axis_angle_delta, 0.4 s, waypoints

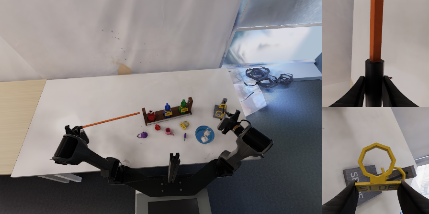R 275 -356 117, 87 16 -47, 50 -43 76, 47. L 250 536 119, 90 8 -43, -43 -10 -90, 20. Camera -183 39 1031, 52 -1 -86, -6 -100 -3

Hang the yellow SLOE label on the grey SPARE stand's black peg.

right position: 0.1 -1.8 -0.5; rotation: -0.25 -0.72 0.65 3.7; gripper: 4.2
left position: 0.0 0.0 0.0; rotation: 0.05 -0.28 0.96 0.1; gripper: 0.0
